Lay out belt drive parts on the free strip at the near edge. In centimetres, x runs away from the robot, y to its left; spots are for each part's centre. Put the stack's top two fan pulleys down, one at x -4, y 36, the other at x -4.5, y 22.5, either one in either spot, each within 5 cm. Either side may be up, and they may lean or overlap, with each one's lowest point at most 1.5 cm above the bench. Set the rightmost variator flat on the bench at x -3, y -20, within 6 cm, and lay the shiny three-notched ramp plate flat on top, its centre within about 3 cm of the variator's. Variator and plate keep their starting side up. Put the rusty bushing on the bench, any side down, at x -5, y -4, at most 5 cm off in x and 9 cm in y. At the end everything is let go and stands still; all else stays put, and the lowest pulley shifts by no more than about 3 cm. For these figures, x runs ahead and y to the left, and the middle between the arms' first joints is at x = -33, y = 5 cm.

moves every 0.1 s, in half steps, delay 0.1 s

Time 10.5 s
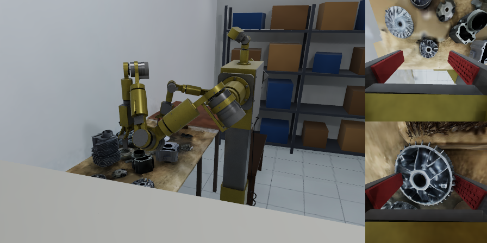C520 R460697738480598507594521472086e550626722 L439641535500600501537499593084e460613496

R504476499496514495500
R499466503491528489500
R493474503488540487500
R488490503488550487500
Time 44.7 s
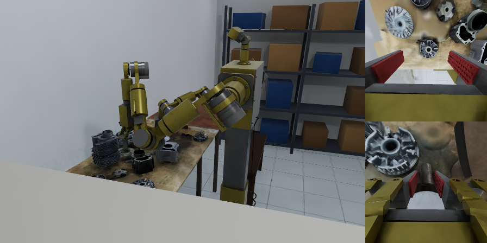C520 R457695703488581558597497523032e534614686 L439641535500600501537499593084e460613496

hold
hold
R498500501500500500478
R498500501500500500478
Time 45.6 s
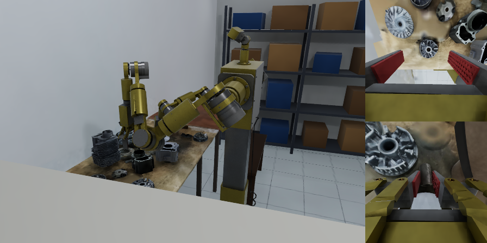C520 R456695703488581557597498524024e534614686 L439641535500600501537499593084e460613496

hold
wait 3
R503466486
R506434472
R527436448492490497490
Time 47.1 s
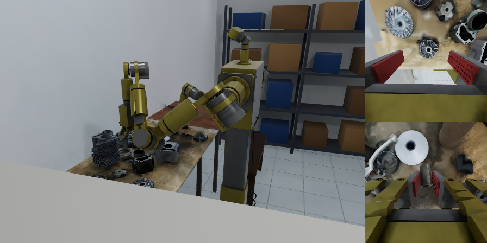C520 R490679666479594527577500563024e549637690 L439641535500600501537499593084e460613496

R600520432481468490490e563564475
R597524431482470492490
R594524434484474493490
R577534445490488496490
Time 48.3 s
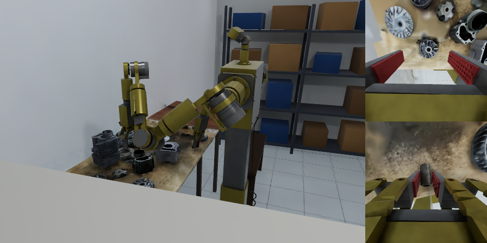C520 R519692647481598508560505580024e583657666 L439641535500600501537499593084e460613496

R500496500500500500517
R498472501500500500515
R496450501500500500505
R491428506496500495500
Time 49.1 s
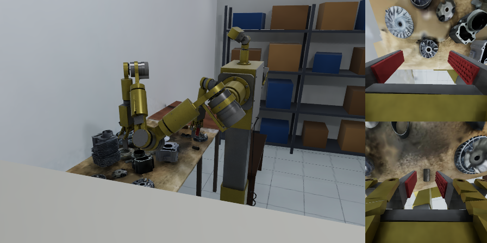C520 R517676649486599505561505579039e564649673 L439641535500600501537499593084e460613495

hold
hold
L466516486495522509460
L434532470491546516460
L428538460490548517460e505480416
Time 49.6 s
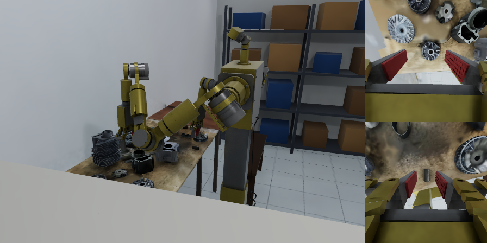C520 R517676648486599505560505580039e564649673 L432644532493600499554505584055e460612490

L428538460489546520476e510482418
L429538457489548520495
L429538462490548517500
L430540466488548518500
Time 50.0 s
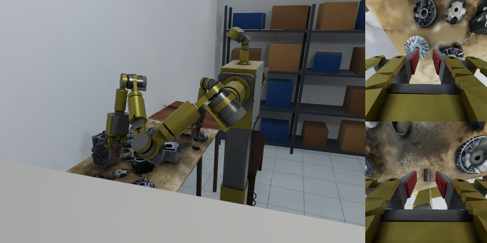C520 R517676648486599505560505580039e564649673 L416652525477597497580520557028e464610474

L430542470489548520500
L431544474490546517500
L433548477490548517500
L432550482490548519500
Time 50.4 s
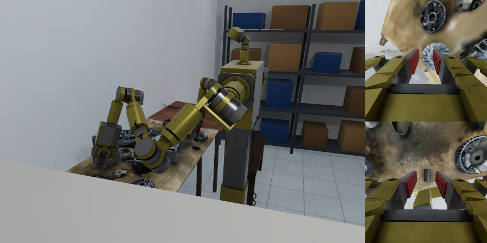C520 R517676648486599505560505580039e564649673 L400661521462593502591537520028e469611462

L436554485488548518500
L435556489488548518500
L435556494490546517500
L465534494495524509500
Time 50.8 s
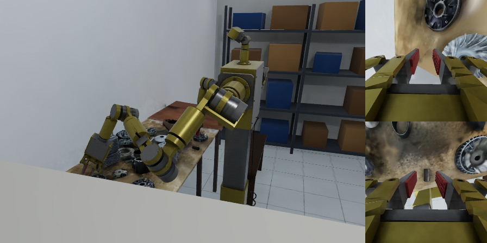C520 R517676648486599505560505580039e564649673 L385672521451587512585550482029e475612455

L493510494
hold
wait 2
L486534502
L471570503
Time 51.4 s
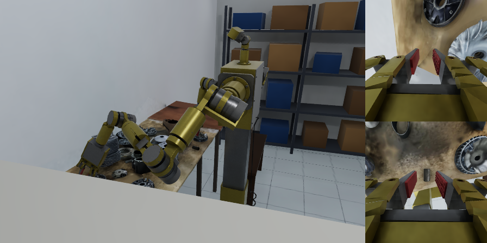C520 R517676648486599505560505580039e564649673 L381675519450586511584551481029e476613454

L482576503
L494568500
L517540495
L539510491
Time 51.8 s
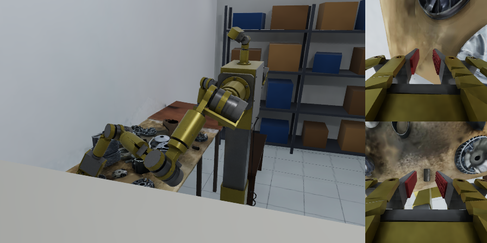C520 R517676648486599505560505580039e564649673 L381689520451586512584550481029e478618455

L545502488
L545502488
L533488491
L523472493
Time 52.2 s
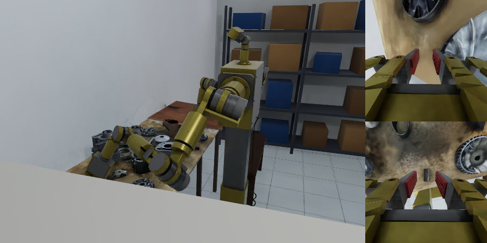C520 R517676648486599505560505580039e564649673 L389688518451586511584551480029e482617450

L536480492
L553494487
L535502490
L509504496
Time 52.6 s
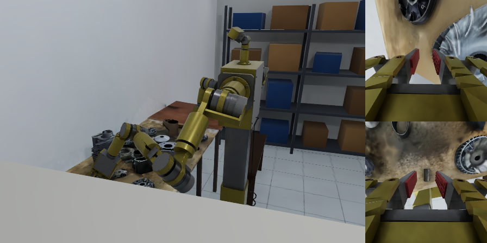C520 R517676648486599505560505580039e564649673 L396685516450586512584551480029e485615445

hold
hold
L494472500503500514512
L488442503506500526512
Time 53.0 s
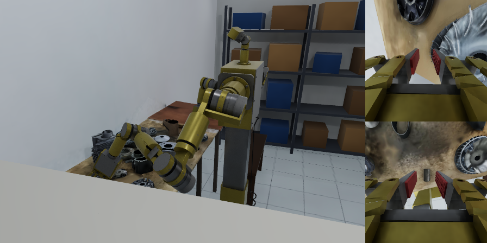C520 R517676648486599505560505580039e564649673 L396683516447584513582555482032e486610443

L499456498512504534508
L507472497519508542500
L530488473517514547500e483282468
L552502485519518553500e494384490
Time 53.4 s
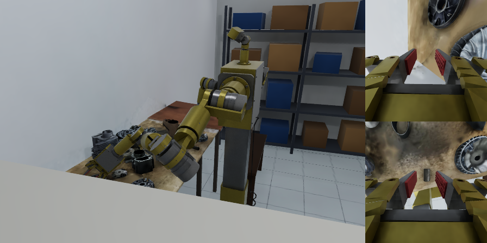C520 R517676648486599505560505580039e564649673 L390671515425563518563577490039e486593436

L587504495513516559500e497484499
L613496498509510565500e517574495
L645488496510512552500
L658490486511514532500e520540492
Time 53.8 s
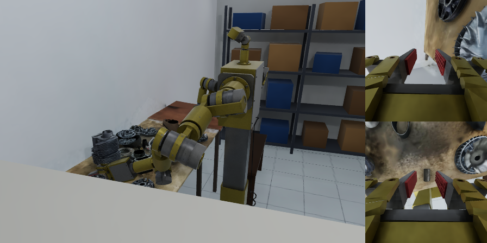C520 R517676648486599505560505580039e564649673 L407667512407528525527596493039e487590434

L636514473502514510500
L627528473499514498500
L585556481494506485500
L547584488490498476500
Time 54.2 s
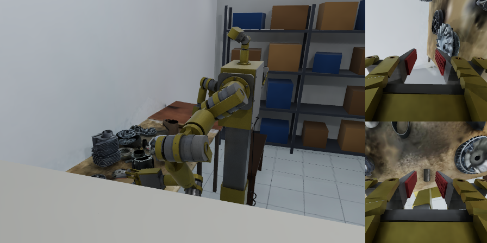C520 R517676648486599505560505580039e564649673 L430672507409526533524597491039e489593433

L517544493495498487500
L504508499
hold
hold
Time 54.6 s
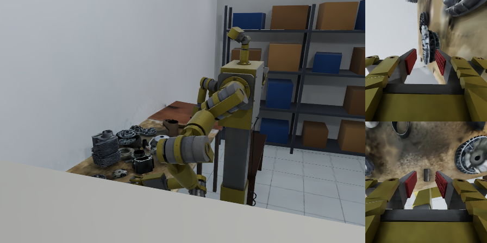C520 R517676648486599505560505580039e564649673 L434679507411534531532594489039e490595433

hold
L481508507
L462516513
L460512512
L464510512
L480504508e515512494
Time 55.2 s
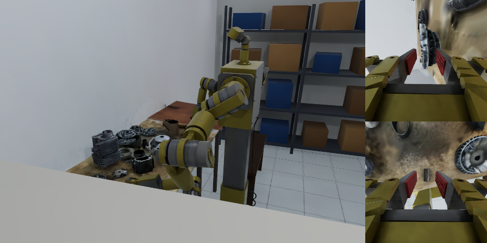C520 R517676648486599505560505580039e564649673 L427683509412534532532594488039e491597432

L494498502e511506496
L504504499
hold
hold
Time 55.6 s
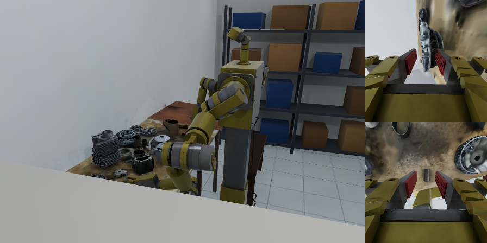C520 R517676648486599505560505580039e564649673 L426683509411534531531594488039e493598432

hold
L500500500501500502461
L500500500501500502461
L500500500500500500474
L500500500500500500488
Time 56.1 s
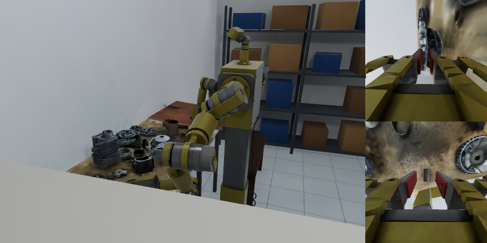C520 R517676648486599505560505580039e564649673 L426683509411534531532594489013e493598431

L500500500500500500488
L500500500500500500488
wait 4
L519474494505504507490
L537450490508506514490
L579472483504506511490
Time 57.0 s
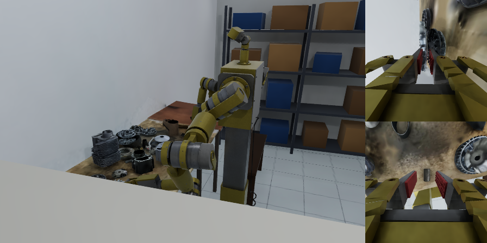C520 R517676648486599505560505580039e564649673 L430677508410527534526596491013e493598431

L616492477502504506490
L630504476
L630506476499500496490
L629508493497500493490
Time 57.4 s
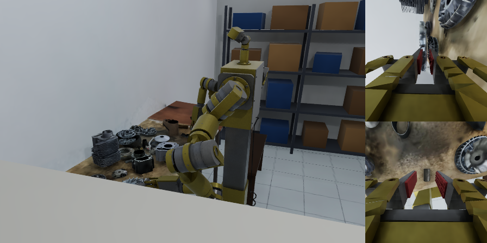C520 R517676648486599505560505580039e564649673 L456676503410525536523597491013e501604429

L627510511497500493490
L613512541498500494490e634548474
L598512566498500494490e652548482
L575512580
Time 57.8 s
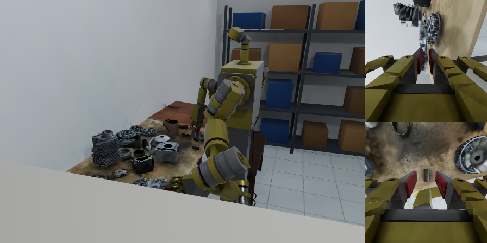C520 R517676648486599505560505580039e564649673 L481678512412530536527596487013e523615427

L557516598500500496490
L544514605
L538512610501500497490e627558554
L536512611501502497490e628552565
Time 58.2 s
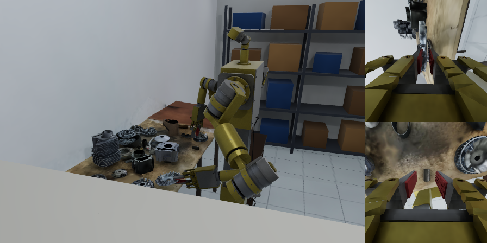C520 R517676648486599505560505580039e564649673 L492682536413532538529595486013e549629434

L536514606
L532518606500500496490
L527520604
L514528583500500494490e573526579
